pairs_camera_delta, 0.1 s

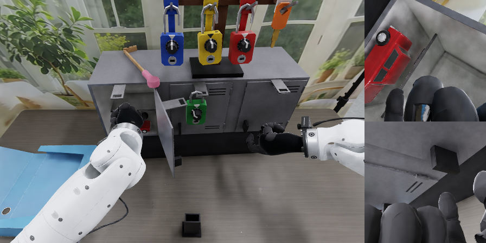R 245 45 680, -6 -23 97, 100 -5 5, 30, tips -36 -135 198, -23 -164 196, -16 -120 109, -5 -119 103, 9 -115 89. L -171 27 680, -37 48 80, 0 -86 51, 62, tips -55 137 179, -37 207 181, -9 140 101, 4 137 77, 16 137 66. Camera 697, 0 -73 -69

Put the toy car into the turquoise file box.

R: position x=+0 y=+0 z=+0 rotation rx=+0.0 ry=+0.0 rz=+0.0 grip=-1 thumb thumb_x=+0 thumb_y=+1 thumb_z=+0 index index_x=+0 index_y=+0 index_z=+0 ring ring_x=+0 ring_y=+0 ring_z=+0 little little_x=+0 little_y=+0 little_z=+0 | L: position x=-2 y=-2 z=+6 rotation rx=-0.1 ry=+1.2 rz=-3.5 grip=+2 thumb thumb_x=+0 thumb_y=+0 thumb_z=+0 index index_x=+0 index_y=+0 index_z=+0 little little_x=+0 little_y=+0 little_z=+0
